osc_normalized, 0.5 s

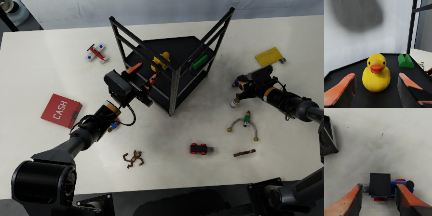R 422 -286 59, 69 27 -67, 35 -93 -1, 46. L 410 85 220, 69 -72 0, -72 -69 1, 55. Camera 73 59 874, 31 -2 -95, -8 -100 -1

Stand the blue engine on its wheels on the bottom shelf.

[0.052, 0.020, -0.050, 0.000, 0.000, 0.000, 0.09, 0.000, 0.000, 0.000, 0.000, 0.000, 0.000, -0.11]
